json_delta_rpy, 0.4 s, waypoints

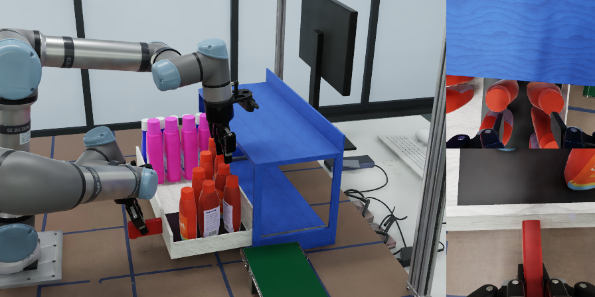R 358 355 66, 31 1 -95, 6 -100 0, 18. L 590 356 269, 10 2 -99, 16 -99 0, 54. Camera 269 -1102 1005, 19 88 -43, 98 -21 0

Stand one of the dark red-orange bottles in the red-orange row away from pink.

{"right": {"position": {"x": -0.1, "y": 0.3, "z": 4.0}, "rotation": {"roll": 0.4, "pitch": -0.4, "yaw": 0.0}, "grip": 0.00}, "left": {"position": {"x": 8.1, "y": -36.0, "z": -1.2}, "rotation": {"roll": 0.1, "pitch": -1.8, "yaw": 0.6}}}
